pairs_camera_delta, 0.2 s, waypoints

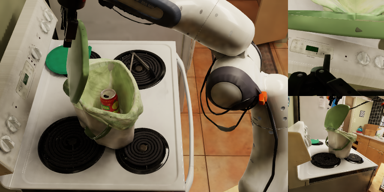R -225 -170 993, -27 69 67, 24 73 -64, 76. Camera 1054, 0 -65 -76

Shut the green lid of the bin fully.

position x=+33 y=+16 z=+20 rotation rx=+0.8 ry=+0.7 rz=+0.5 grip=+1
